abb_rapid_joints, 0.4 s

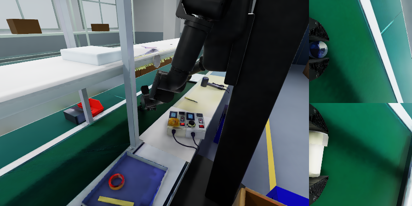R joints -18 -18 0 -45 -57 3 -42, 430 -556 7, 27 -61 -74, -91 -41 0, 80. L joints -20 7 -53 -52 23 5 6, 477 -40 15, 67 -44 -60, -55 -83 0, 32. Camera -151 784 595, 47 -76 -46, -85 -53 0
T_ROB_R: MoveAbsJ [-17.5,-18.3,0.2,-44.8,-56.6,3.4,-42.2], vmax, fine, tool0;
T_ROB_R: g_MoveTo 80.3;
T_ROB_L: MoveAbsJ [-20.5,7.1,-52.6,-52.0,23.3,4.9,6.0], vmax, fine, tool0;
T_ROB_L: g_MoveTo 32.4;

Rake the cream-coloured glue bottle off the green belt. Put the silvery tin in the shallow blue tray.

T_ROB_R: MoveAbsJ [-12.2,-19.1,-0.5,-56.1,-58.4,6.8,-47.7], vmax, fine, tool0;
T_ROB_R: g_MoveTo 39.0;
T_ROB_L: MoveAbsJ [-17.6,12.4,-52.6,-64.9,24.9,11.4,8.8], vmax, fine, tool0;
T_ROB_L: g_MoveTo 0.0;
